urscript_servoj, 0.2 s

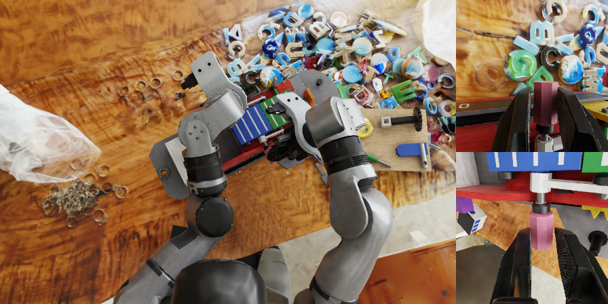R joints -130 -42 126 40 99 80 72, 285 -84 108, -16 50 -85, 39 -76 -52, 18. L joints -107 -21 72 30 -21 66 75, 418 -1 106, 55 -10 -83, 45 -80 40, 18. Camera 117 -2 846, 23 1 -97, 4 -100 0
servoj([-2.2635, -0.7391, 2.2030, 0.7031, 1.7229, 1.3990, 1.2604]) # right
rq_move(200) # right
servoj([-1.8692, -0.3652, 1.2635, 0.5223, -0.3714, 1.1535, 1.3158]) # left
rq_move(200) # left

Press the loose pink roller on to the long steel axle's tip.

servoj([-2.2613, -0.7361, 2.2039, 0.7101, 1.7179, 1.3897, 1.2708]) # right
rq_move(255) # right
servoj([-1.8683, -0.3739, 1.2706, 0.5136, -0.3779, 1.1586, 1.3205]) # left
rq_move(255) # left
